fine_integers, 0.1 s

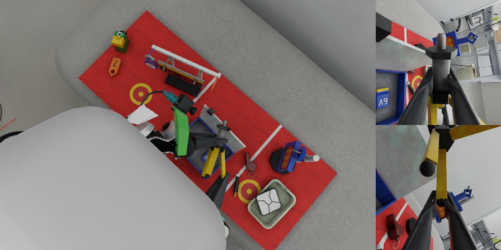R 209 -82 146, 92 29 26, -9 -49 87, 11. L 263 -16 189, 71 -64 -29, -9 -49 86, 17. Camera 168 -14 795, 11 11 -99, 69 -72 0
20919,-8160,14554,12147,10474,19252,1053,26276,-1612,18878,19232,3853,8715,1680

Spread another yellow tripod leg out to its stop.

22518,-8929,14260,12237,10417,19206,0,26290,-1594,18875,19237,3862,8731,0
